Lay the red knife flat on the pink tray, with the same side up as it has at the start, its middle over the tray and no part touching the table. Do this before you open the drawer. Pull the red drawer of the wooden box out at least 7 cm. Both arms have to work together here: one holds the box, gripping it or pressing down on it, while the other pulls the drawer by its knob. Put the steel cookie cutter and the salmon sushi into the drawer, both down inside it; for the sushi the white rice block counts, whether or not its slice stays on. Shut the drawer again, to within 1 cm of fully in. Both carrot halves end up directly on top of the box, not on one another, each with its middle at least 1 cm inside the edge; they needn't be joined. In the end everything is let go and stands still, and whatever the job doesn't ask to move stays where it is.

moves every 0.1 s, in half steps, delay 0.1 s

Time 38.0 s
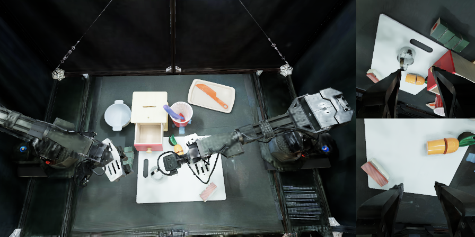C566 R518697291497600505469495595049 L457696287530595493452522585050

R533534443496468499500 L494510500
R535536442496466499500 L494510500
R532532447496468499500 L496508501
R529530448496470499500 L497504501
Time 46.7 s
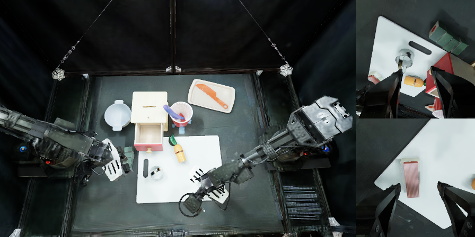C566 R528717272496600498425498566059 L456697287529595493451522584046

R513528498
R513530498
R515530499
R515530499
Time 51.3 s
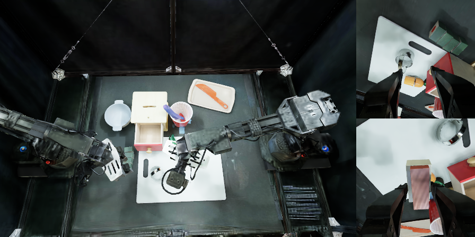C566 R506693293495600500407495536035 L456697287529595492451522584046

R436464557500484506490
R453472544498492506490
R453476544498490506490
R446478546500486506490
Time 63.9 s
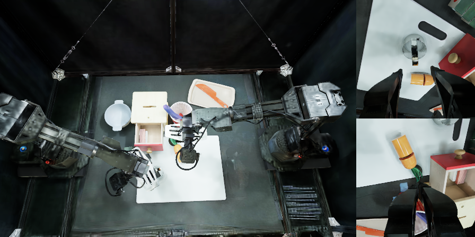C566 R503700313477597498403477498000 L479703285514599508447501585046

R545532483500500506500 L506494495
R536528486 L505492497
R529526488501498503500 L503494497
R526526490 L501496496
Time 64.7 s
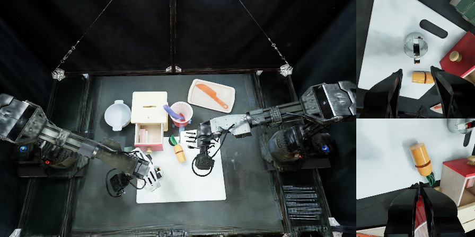C566 R513705309470595498405470499000 L479703284515599508448501585046

R519522492501498498500
R514520494
R512518495
R508516496
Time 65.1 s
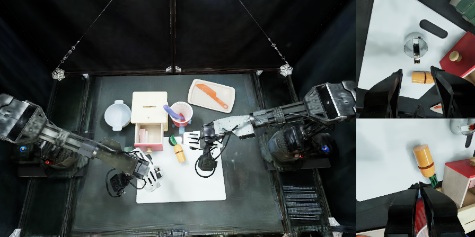C566 R515705308469595498405469498000 L479703284515599508448501585046

R508516496
R507516498
R507516498
R504514499
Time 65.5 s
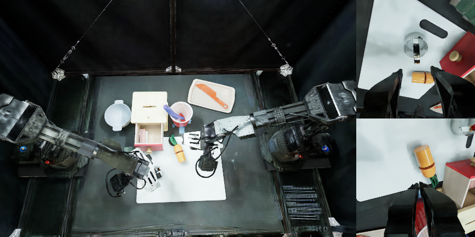C566 R515706308469595498405469498000 L479703284515599508448501585046

R503512499
R503508499
R503504499
hold
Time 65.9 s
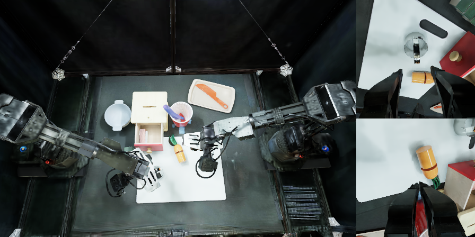C566 R516707308470596498404470498000 L479703284515599508448501585046

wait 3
L499518502
L497534501
L492544504501498503500
L489540507
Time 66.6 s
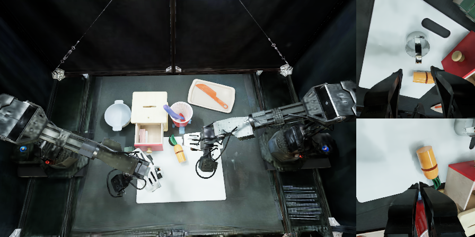C566 R516707308471596498404471498000 L480704284517598508448502585046

L490534505
L490534505
L492534506
L491534508
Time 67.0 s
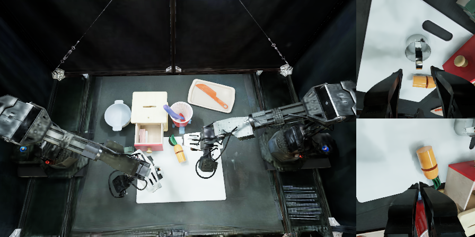C566 R516707308471596498404471498000 L480708284516598508447502585046

L491532508
L491532510
L491530508
L491524510
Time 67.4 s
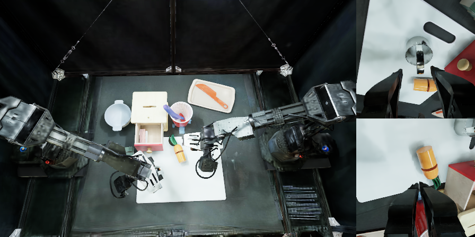C566 R516707308471596498404471498000 L481711284517598508448502585046

L489520509
L489516509
L489514509
L489514509
L489514509
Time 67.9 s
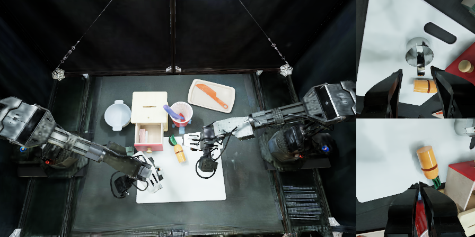C566 R516707308471596498404471498000 L481712284516598508448502585046

L493512508
L496506507
L497504503
hold
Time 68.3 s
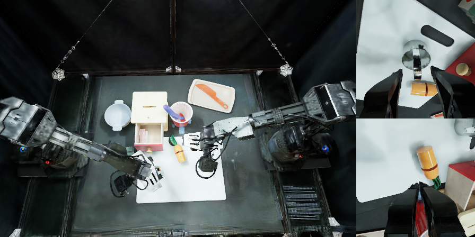C566 R516707308471596498404471498000 L480714285515599509447500585046

hold
hold
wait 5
L502498501500500500460
L502498501500500500460
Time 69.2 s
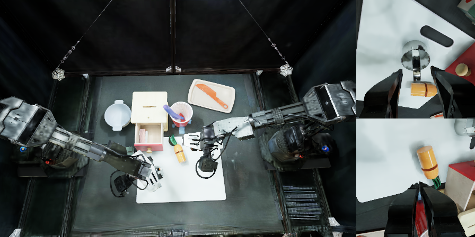C566 R516707308471596498404471498000 L479714285515599509447500585046

L501500498500500500469
L501500498500500500489
L500500500500500500489
L500500500500500500489
L502474501
L500448500
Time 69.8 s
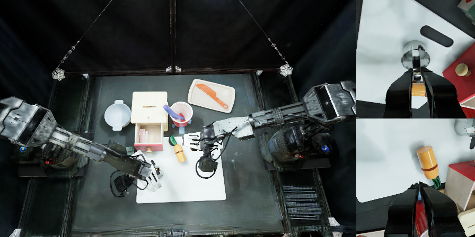C566 R516707308471596498404471498000 L479714285514599509447500585012

L503410509500490500490
L505382516499482497490
L502376540497472495490
L498378558497468495490
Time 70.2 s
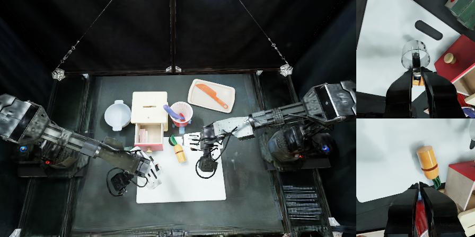C566 R516707308471596498404471498000 L478701287511599511441498581012

L495390576497468495490
L494396586499468496490
L492422586499470496490
L493442582499474496490
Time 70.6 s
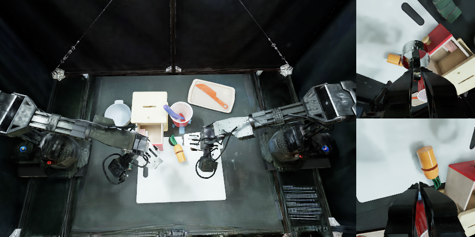C566 R516707308471596498404471498000 L477685301509599513427498568012

L493456575500478494490
L495478570500480494490
L495494561499482496490
L496504553499486496490
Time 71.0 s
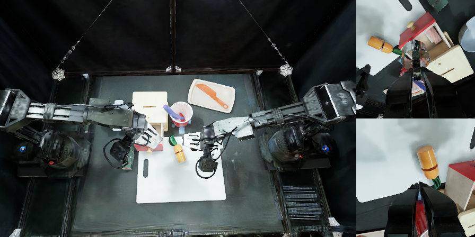C566 R516707308471596498404471498000 L475680314508599514418499557012

L495508542499488496490
L495508530501492498490
L497510516501494498490
L498514508
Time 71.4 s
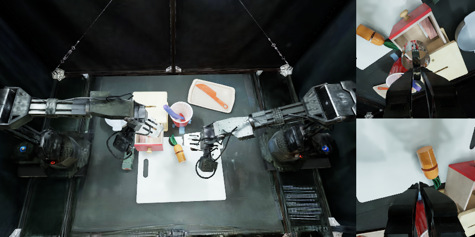C566 R516707308471596498404471498000 L474682321508599514414500550012

L499516504501496498490
L498516506
L498518506500496500490
L498518506500496500490
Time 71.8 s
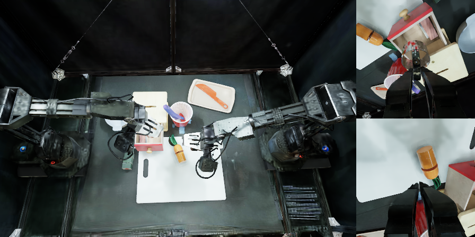C566 R516707308471596498404471498000 L474685322509599515413500549012

L498518506
L499514504
L499508502
L499504502
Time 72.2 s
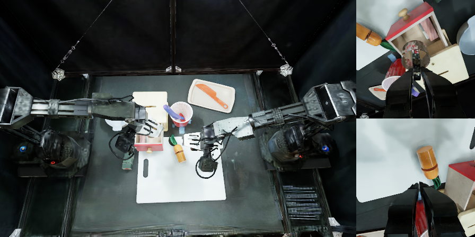C566 R516707308471596498404471498000 L474687323509599515412500548012

L497504501
L497504501
hold
hold
hold
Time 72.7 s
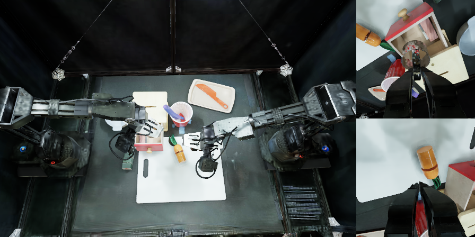C566 R516707308471596498404471498000 L474687323508599515412500548012

L502522501500498500490
L503544499
L508560501
L515564500
L511562499
